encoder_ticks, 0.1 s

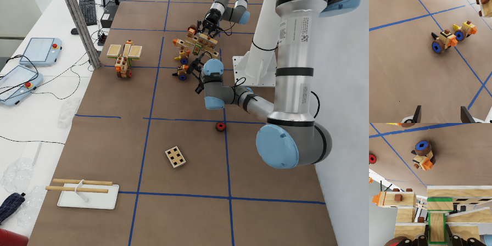R joints 13 -67 99 -14 79 -183, 336 31 236, 39 84 -36, -91 31 -27, 31. L joints -30 -90 -108 -150 -113 -47, 323 261 130, 7 -54 -84, -60 -69 40, 65. Camera 385 1124 1007, 2 -57 -82, -100 -4 0
2197,1290,3177,1893,2943,-36,31,1707,1025,814,344,760,1511,65

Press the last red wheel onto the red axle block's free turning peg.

2203,1339,3075,2014,3036,115,0,1763,1154,695,544,824,1873,66
